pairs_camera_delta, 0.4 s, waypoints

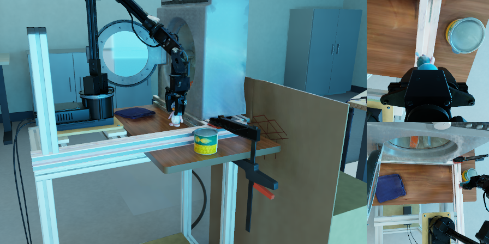R -23 -35 958, -2 96 29, 56 25 -79, 32. Camera 355, 1 -96 -29

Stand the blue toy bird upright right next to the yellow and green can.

position x=+7 y=+16 z=-49 rotation rx=+0.3 ry=+0.8 rz=+0.2 grip=-9
